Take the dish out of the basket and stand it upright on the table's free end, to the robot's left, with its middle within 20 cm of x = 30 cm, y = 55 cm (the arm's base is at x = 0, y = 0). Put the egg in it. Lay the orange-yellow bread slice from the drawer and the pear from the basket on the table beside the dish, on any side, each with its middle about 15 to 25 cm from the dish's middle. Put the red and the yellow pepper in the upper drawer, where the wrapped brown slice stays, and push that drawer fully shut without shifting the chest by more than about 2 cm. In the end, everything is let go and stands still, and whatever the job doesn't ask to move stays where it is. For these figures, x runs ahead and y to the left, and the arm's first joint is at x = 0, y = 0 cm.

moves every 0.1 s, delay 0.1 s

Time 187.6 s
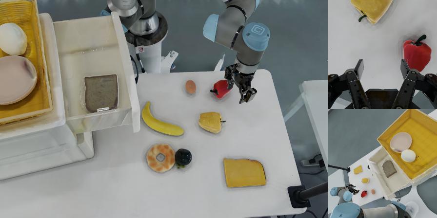C563 R573730384505600497551495414070

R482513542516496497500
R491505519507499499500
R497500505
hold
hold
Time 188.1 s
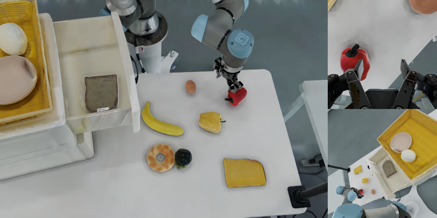C563 R567735398507598516555510417070

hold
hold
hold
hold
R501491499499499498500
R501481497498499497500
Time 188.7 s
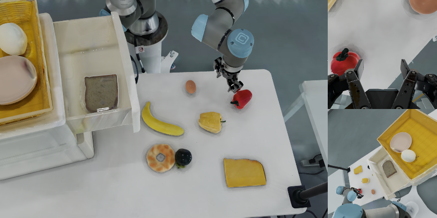C563 R567734398507598516555510417070

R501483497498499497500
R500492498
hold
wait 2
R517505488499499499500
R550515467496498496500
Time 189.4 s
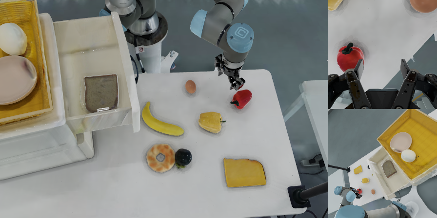C563 R568729397510599514556506417070

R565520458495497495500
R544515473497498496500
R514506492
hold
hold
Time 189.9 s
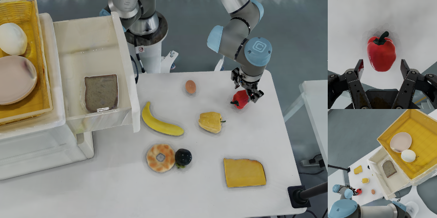C563 R585734386514598510558500419070

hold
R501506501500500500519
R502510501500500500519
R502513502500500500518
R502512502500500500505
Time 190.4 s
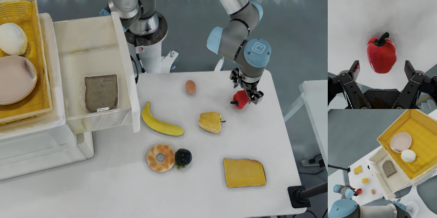C563 R585736386514598510558500419085

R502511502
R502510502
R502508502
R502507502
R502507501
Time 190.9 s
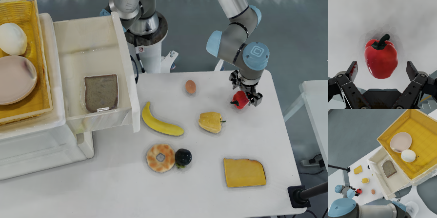C563 R586741387515598510558500419088

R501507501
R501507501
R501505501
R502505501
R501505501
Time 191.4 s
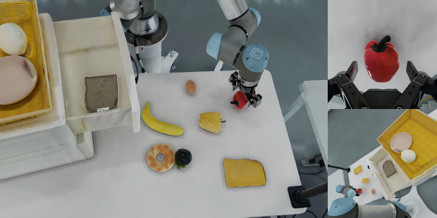C563 R586743387515598510558500419088

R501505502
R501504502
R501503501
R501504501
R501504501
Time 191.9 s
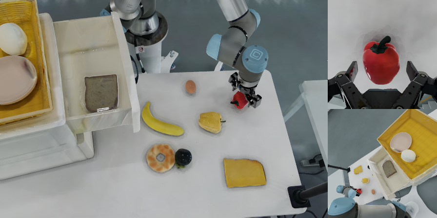C563 R586745387515598510558500419088

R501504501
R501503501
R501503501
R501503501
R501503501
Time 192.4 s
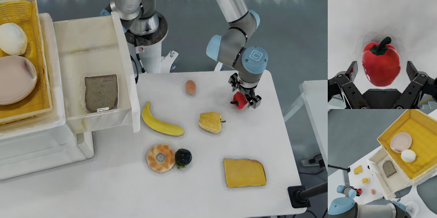C563 R587746388515598510558500419088

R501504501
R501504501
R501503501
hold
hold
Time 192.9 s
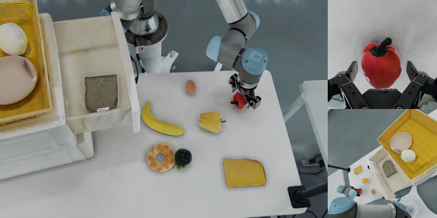C563 R587747388515598510558500419088

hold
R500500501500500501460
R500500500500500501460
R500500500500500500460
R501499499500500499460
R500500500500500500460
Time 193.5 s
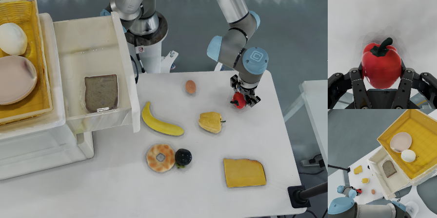C563 R587747388514598510558500419059

R499500500500500501460
R499500500500500501460
R500500500500500500460
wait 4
R500493500
R500485500
R489466496
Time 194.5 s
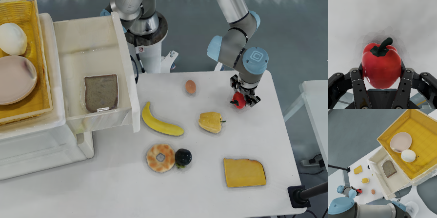C563 R587746388513599510558500419059

R478452491
R465445485
R461448484
R457452483
R455454484
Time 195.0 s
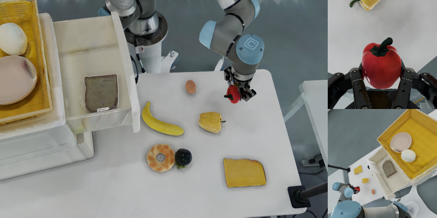C563 R574727383513599510558501419059

R452456485
R451458486
R450459487
R449460487
R448460488
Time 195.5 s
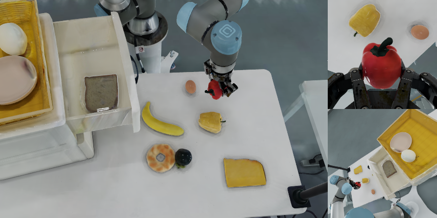C563 R552709377513599510558501419059

R448461488
R448461490
R447461490
R446461491
R447462491
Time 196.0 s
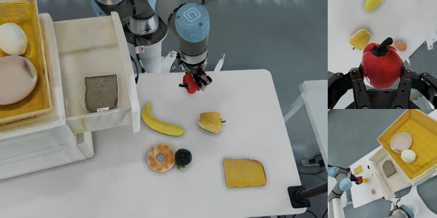C563 R529692373513599511558501419059

R446462493
R446462493
R446462494
R446462494
R446462495
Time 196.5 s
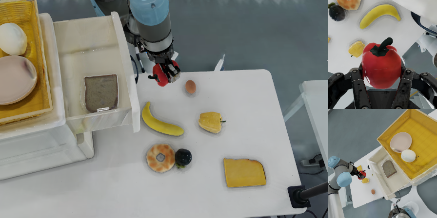C563 R505675369514598511558501419059

R445462495
R446463496499501500490
R446463496
R446464497
R446463497
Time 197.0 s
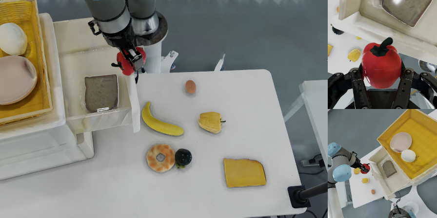C563 R480659368514599510558500418059

R465477498
R485489499
R500500500
hold
R498504501
R492515506500502500490
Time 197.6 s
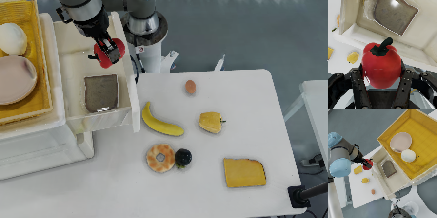C563 R469651367514599510558500418059

R483530513500505500490
R475545522500507500490
R470557530500509500490
R468566539500509499490
R469570546500510499490
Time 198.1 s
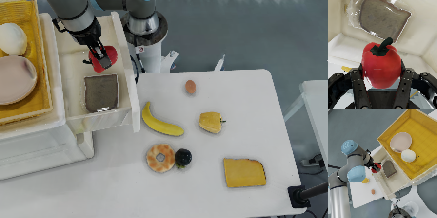C563 R460669375515599509550501414059

R472569550499510500490
R476565551499510500490
R480557547499508500490
R486545539500506500490
R492528525500504500490
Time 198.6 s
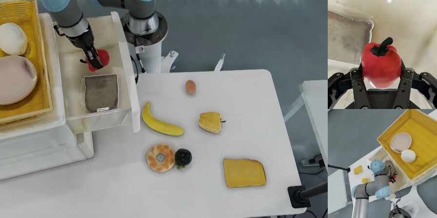C563 R449699397516598507538500407059

R496512512
R498502503
hold
hold
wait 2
R500500500500500500520
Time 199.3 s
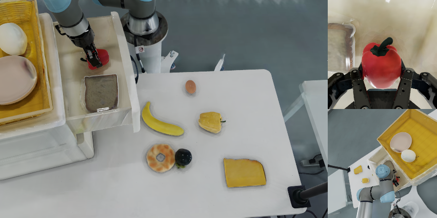C563 R447703402516598506535500406059

R500500500500500500520
R500500500500500500520
R500500500500500500514
hold
hold
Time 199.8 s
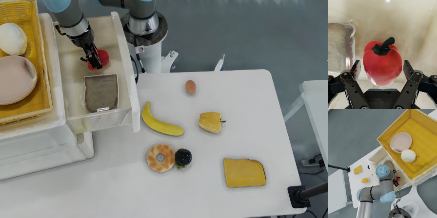C563 R447703402516598506535500406079

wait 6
R499492499
R498484499
R496473498
R495469498
R507459495500501501500
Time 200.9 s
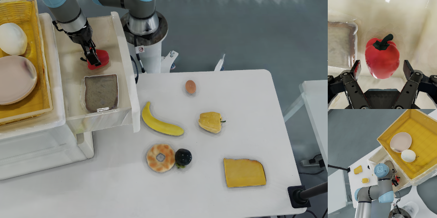C563 R446698401516598506535500406078

R521453493
R536451491500508504500
R541455491500514506500
R545459491500520508500
R547460491500519508500
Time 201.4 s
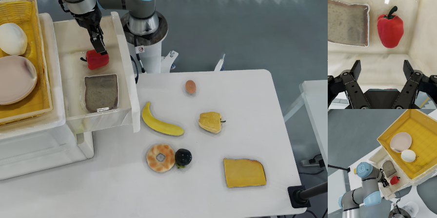C563 R458678398512599505524502403078

R549463492500519508500
R550464493501518508500
R532477496501512505500
R514489498500505503500
hold
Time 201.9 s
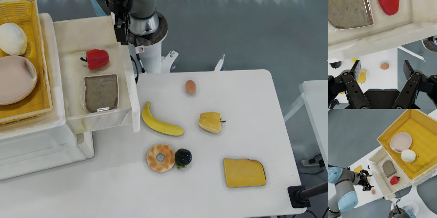C563 R477664395502600504498504400078

hold
hold
hold
R506504493
R520516477500501500500
R541534455500502500500
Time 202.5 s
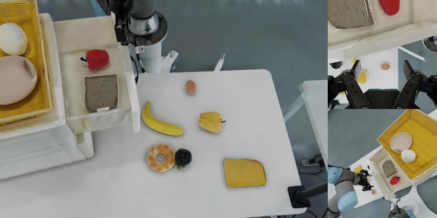C563 R478664394502600503498503400078

R564553439500503501500
R585570433499504501500
R601585437499505501500
R609597449499505501500
R572566472500503501500
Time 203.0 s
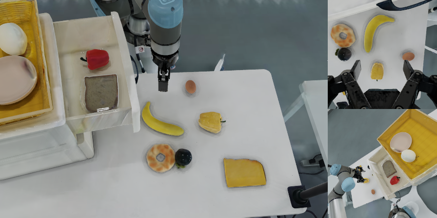C563 R511692368501600502493502400078

R570567483499502501500
R571570490499503501500
R589591494499503501500
R567573502500503501500
R542547505
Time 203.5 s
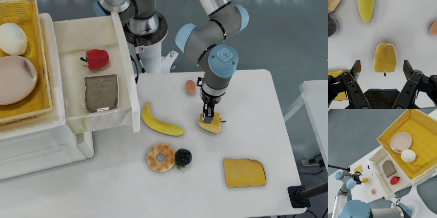C563 R547726361500600500488500401078

R518522503
R505505500
hold
hold
hold
R500506500500500500510
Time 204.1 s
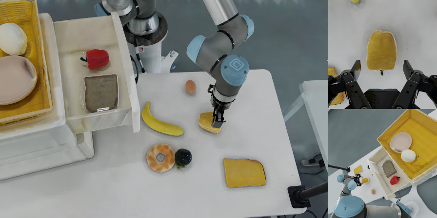C563 R554734362500600501487501401078

R500510500500500500510
R500513500499500500509
R499512500
R499511500
R500510501
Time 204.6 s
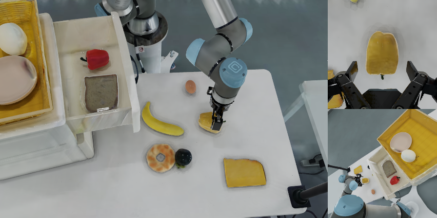C563 R554738361500600500487500401088

R500508501
R500507501
R500507500
R500507500
R500507500
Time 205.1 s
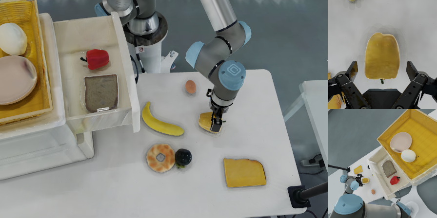C563 R554742361500600500487500401088

R500506501
R500506501
R500505501
R500504500
R500504501
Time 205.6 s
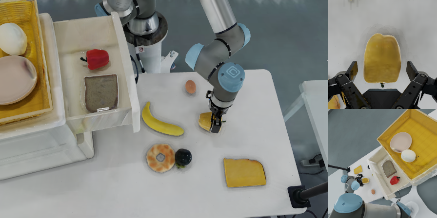C563 R554744361500600500487500401088

R500504501
R500504501
R500503500
R500503500
R500504500
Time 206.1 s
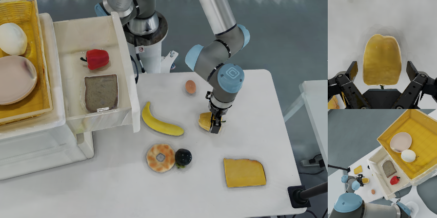C563 R554745361500600500487500401088

R500504500
R500504501
R500503501
R500503501
R500503500
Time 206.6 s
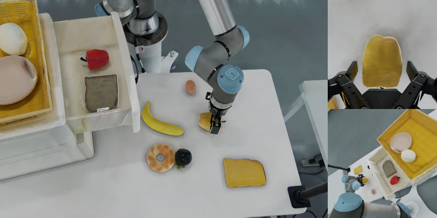C563 R554746361500600500487500401088

R500503500
hold
hold
hold
hold
R500500501500500500460
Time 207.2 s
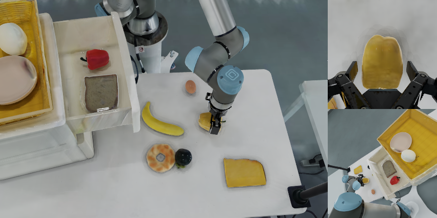C563 R554747361500600500487500401088

R500500501500500500460
R500500501500500500460
R500499500500500500460
R500499500500500500460
R500499500500500500460
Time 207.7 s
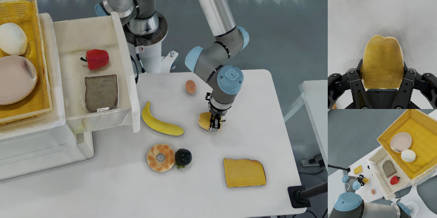C563 R554747362500600500487500401065

R500499500500500500460
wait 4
R500492500
R500485500
R494464501
R488448501
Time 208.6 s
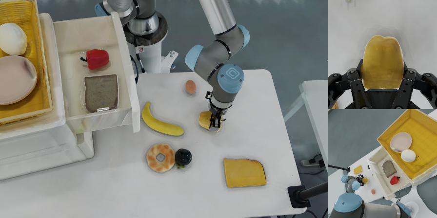C563 R554744362499600500487500401065

R482437500
R481438498
R478440497
R475440496
R470443495
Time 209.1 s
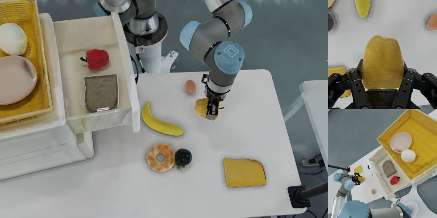C563 R546719362499600500487500401065

R467445494
R463448495
R460450495
R457452496
R455454496
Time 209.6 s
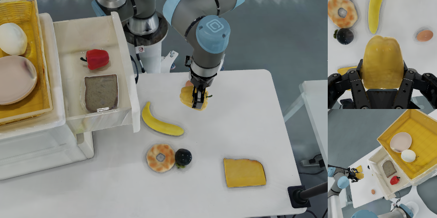C563 R530696360499600500487500401065

R453455497
R452457497
R451458498
R451459499
R450460500
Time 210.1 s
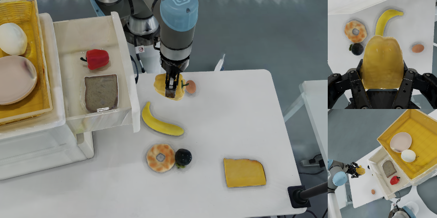C563 R509677359500600500487500401064

R449461500
R448462500
R448462500
R448462501
R448462501
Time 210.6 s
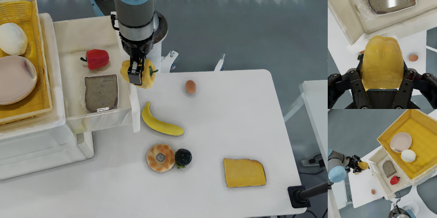C563 R487661358500600500487500401064

R448463502
R447464501
R466478501
R485490500
hold
